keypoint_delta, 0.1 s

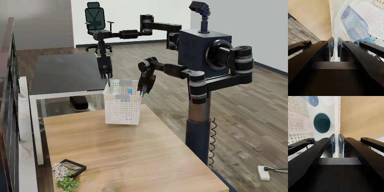R -257 720 2210, 13 98 -11, -99 13 1, 7. L -15 722 2012, -20 78 59, -97 -26 1, 8. Camera 959, 0 34 94, 100 0 0

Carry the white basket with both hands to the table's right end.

R496520518493501501508499500 L499518522509504499493499500
